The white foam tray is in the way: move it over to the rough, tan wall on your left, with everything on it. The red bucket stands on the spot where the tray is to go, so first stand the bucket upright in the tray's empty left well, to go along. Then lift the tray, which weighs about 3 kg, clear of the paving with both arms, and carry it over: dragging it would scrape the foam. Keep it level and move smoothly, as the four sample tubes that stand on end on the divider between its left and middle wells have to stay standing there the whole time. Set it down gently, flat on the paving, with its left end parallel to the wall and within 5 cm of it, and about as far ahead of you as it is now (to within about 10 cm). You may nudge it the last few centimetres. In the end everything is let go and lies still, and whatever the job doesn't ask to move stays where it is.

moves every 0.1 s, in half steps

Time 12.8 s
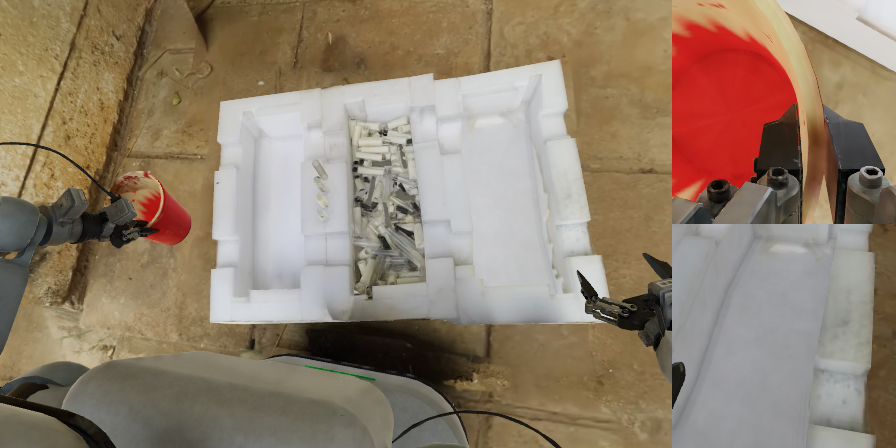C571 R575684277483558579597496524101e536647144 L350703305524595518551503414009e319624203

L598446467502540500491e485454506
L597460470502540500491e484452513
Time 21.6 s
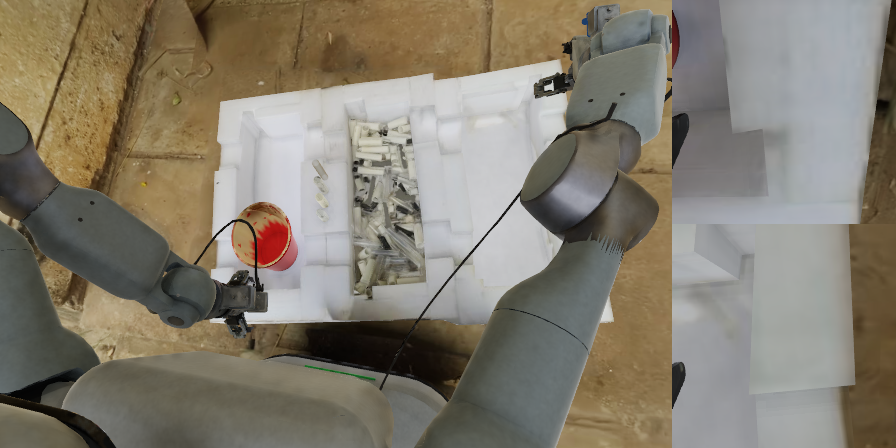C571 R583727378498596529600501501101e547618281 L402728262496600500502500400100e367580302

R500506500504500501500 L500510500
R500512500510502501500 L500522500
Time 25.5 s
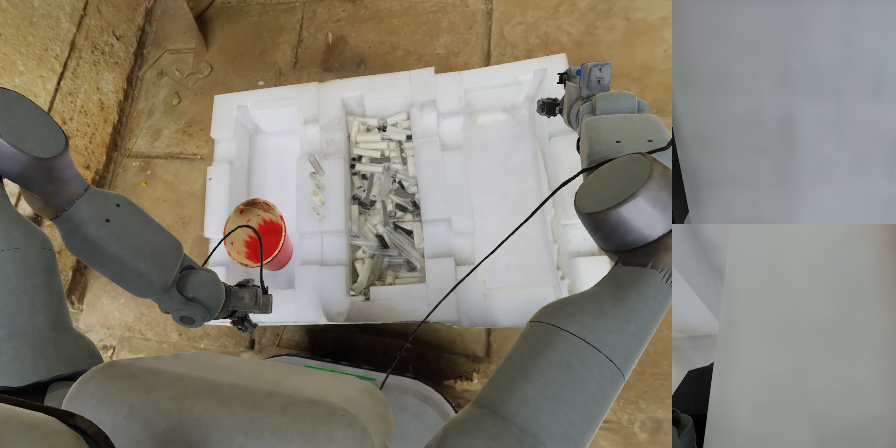C571 R582737381499580560600501501055e559616273 L400736261495600498502498400077e372588305

R501478518 L505496507
R501478518 L505496507
R501478518 L505496507
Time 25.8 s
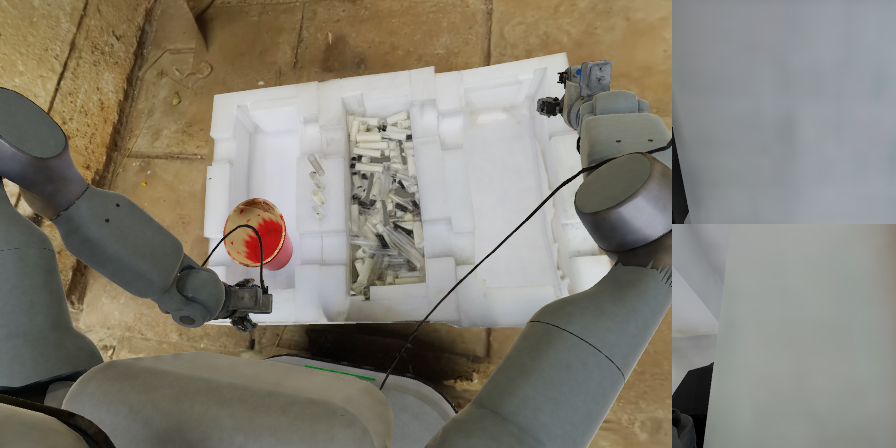C571 R582737382499580560600501501055e559616273 L401736261495600499502499400077e372588305

R500480516 L505496505
R499486510 L503498504
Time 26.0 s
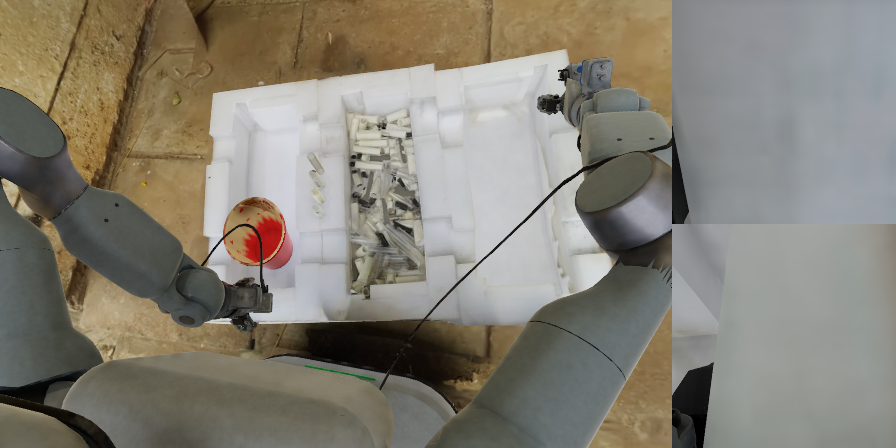C571 R582736383499580561600501501055e559615274 L401736262495600499502499400077e372587305

R501492506
R499494504
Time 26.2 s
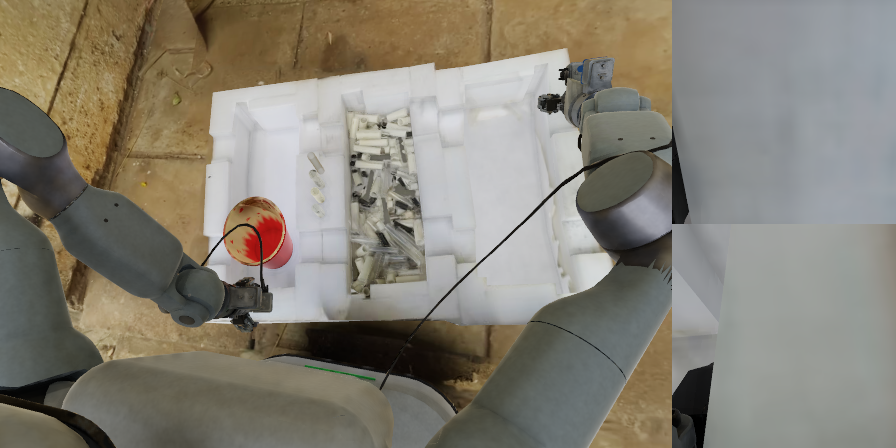C571 R582735383499579561600501501055e559615274 L401736262496600499502500400077e372587305

R499496504
R499496504
R499496504
R497496505 L498498500
R491496505 L492498501
R484496504 L484500502
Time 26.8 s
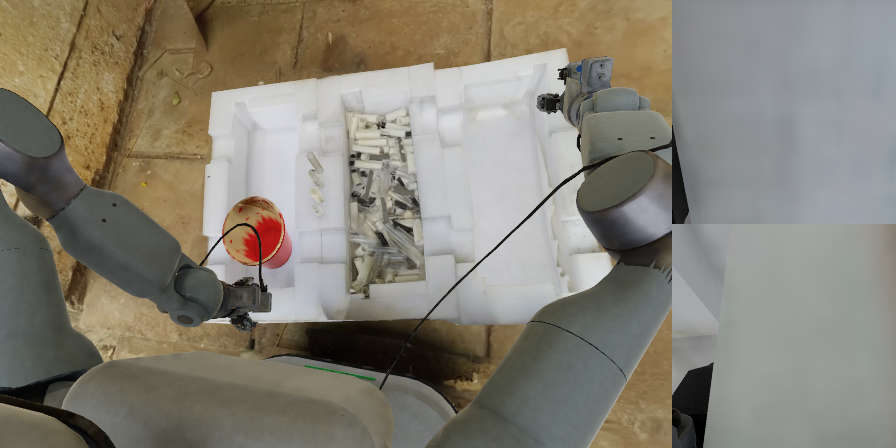C571 R582735383498579561600501501055e559615274 L400736262496600499502499400077e371587305

R474496504 L471500506500502500490
R464496501500502500490 L459500508
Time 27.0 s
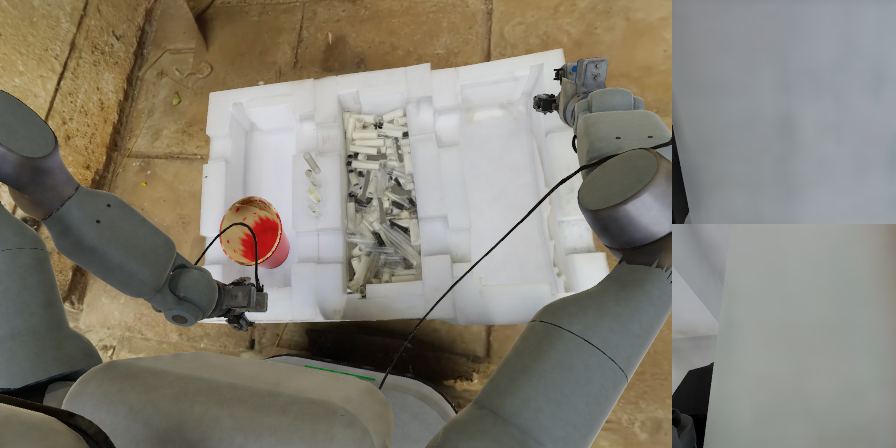C571 R579735383499579561600501501055e559613274 L398736262497600499501499400077e369585304

R450498501 L439502513
R437498501 L427502515500502502490
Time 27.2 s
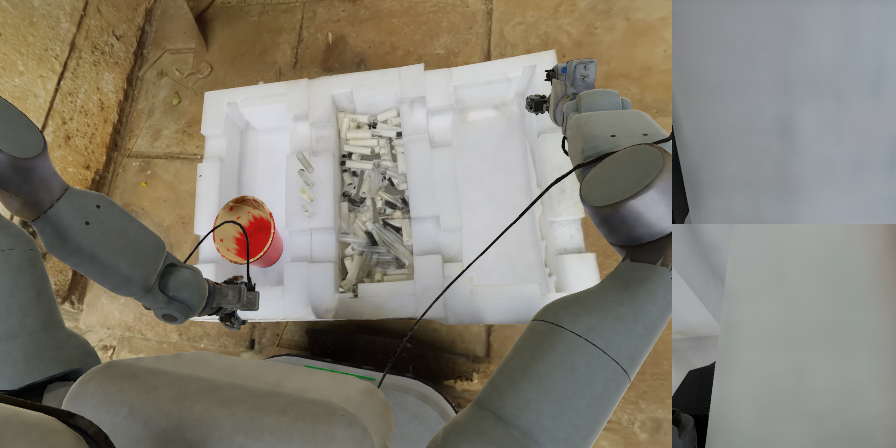C571 R575735383500579561600501500055e559611274 L392736263497600499500499400077e367583303

R427498501500504502490 L414502517
R419496500 L406500518503502504490
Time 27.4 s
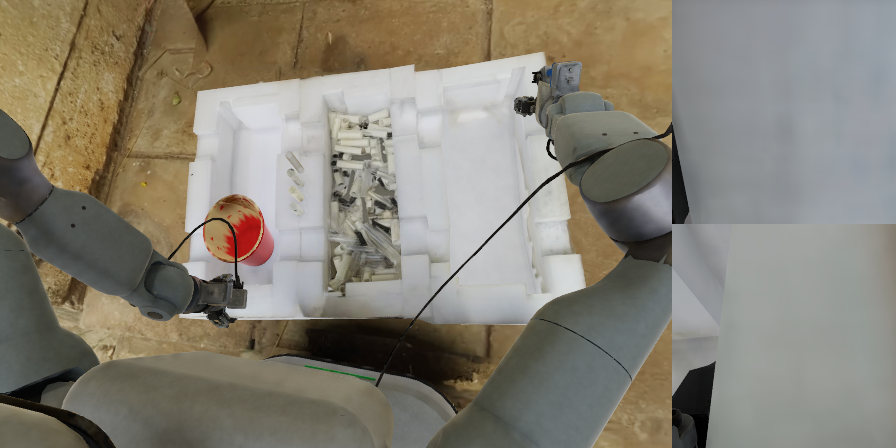C571 R568735383500579561600501498055e559609275 L385736265497600499499499400077e365580301

R413498499e504492497 L400500519
R413498499500502502490e505498495 L398500521501502504490e459472472
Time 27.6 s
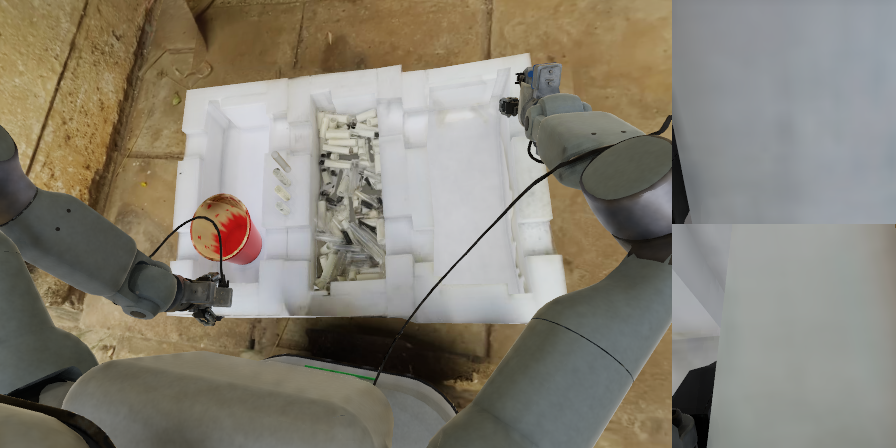C571 R560734383501579561600501498055e559608275 L376736266497600500499500400077e362577299

R414502494 L396502521e457474470
R410502493500502502490 L394502520501502504490
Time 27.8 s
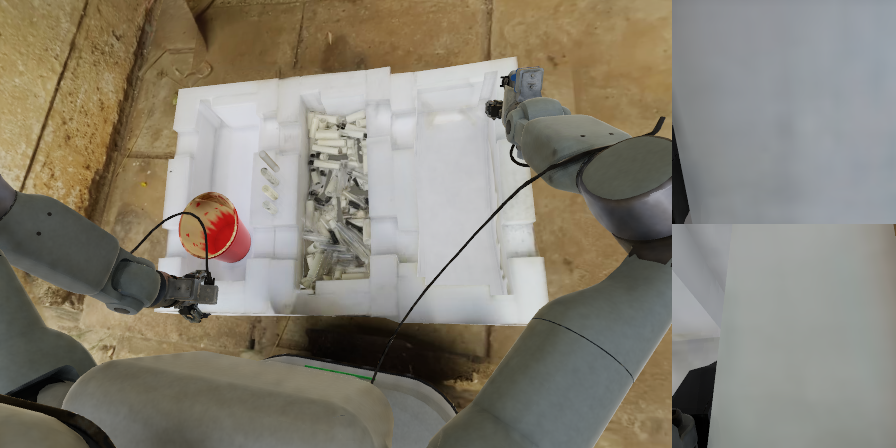C571 R555735382501579561600501496055e559608275 L369736267497600499498499400077e358575296

R408498495500502500490 L396500519501502504490
R409496497 L394500522
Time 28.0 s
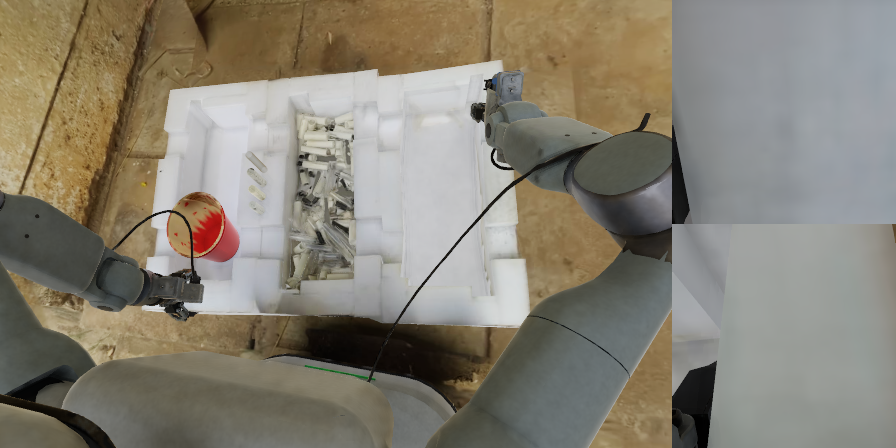C571 R547735382502579561600501495055e558607276 L360736268497600499497499400077e356573295

R411498497500502502490e491510505 L394500524503504504490e468488474
R410498495e492516503 L394500524e463490471
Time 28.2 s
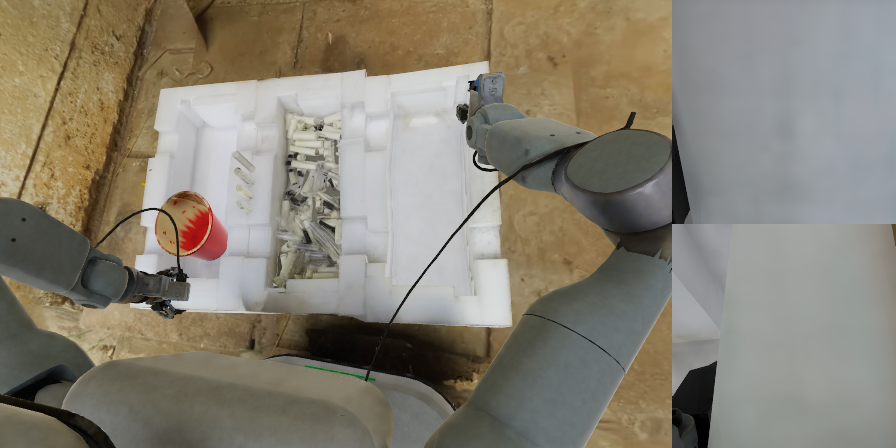C571 R537734382503579561600501494055e556608278 L349736270498600499496499400077e353572292

R410502491500502502490 L392500522
R407502489 L392500520501502504490
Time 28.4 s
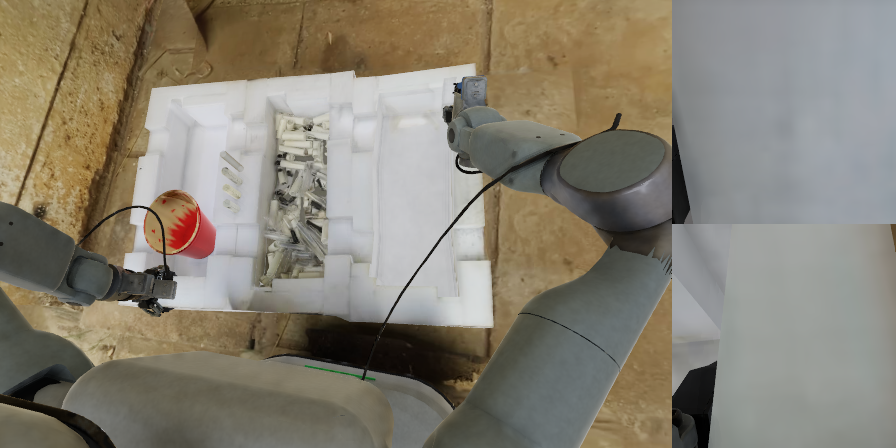C571 R529734381504579562600501493055e554609279 L341736271498600499495499400077e350572290

R407504487498502500490 L390498520501504504490
R407504487 L390498522503504506490e470502476
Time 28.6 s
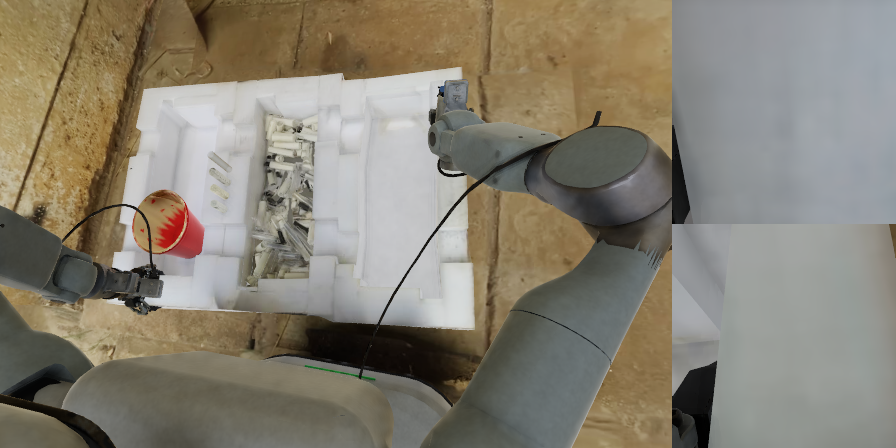C571 R521734380505579561600500492055e552610280 L331736272498600499494499400077e348572288

R407502489500502502490e479526509 L388498523503504506490e463504471
R409502487e481532505 L390498522
